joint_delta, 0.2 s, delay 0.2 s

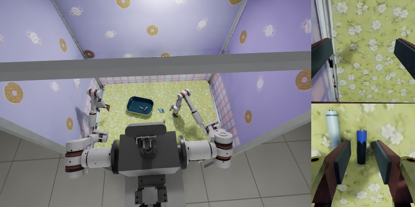R joints 134 -75 -118 -90 35 121 -19, 432 -240 27, 1 1 -100, 79 -62 0, 32. L joints -114 -86 102 -113 -13 133 -19, 477 399 108, 2 -2 -100, -1 -100 2, 78. Camera -162 -27 1298, 50 -3 -87, -7 -100 -1

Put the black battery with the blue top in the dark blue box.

R491504495501496487499501
